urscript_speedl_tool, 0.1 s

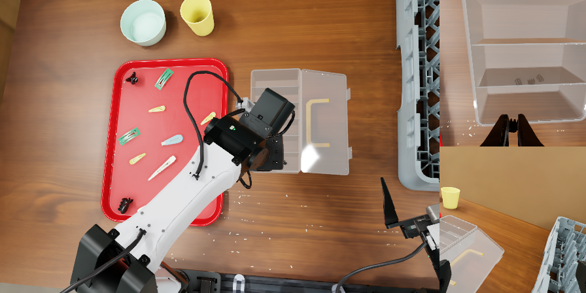R 201 663 77, -29 2 96, 93 -22 29, 94. L -55 766 135, 8 99 10, 100 -8 -3, 9. Camera 869, -18 96 20, 98 18 0

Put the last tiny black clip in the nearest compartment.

speedl(in_tool([0.000, 0.000, 0.000, 0.00, 0.00, 0.00]), a=5) # right
rq_move(0) # right
speedl(in_tool([0.004, -0.013, 0.043, 0.10, -0.06, 0.06]), a=5) # left
rq_move(240) # left
